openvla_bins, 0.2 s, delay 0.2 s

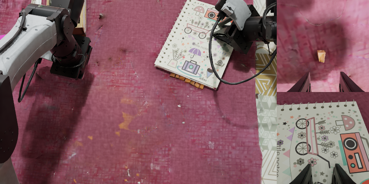R 206 -155 924, -59 -11 80, 51 -82 26, 29. L -142 -56 902, 12 31 94, 27 -93 27, 34. Camera 840, -6 -36 -93

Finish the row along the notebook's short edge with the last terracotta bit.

128 128 128 127 128 128 75 126 127 132 125 127 128 90
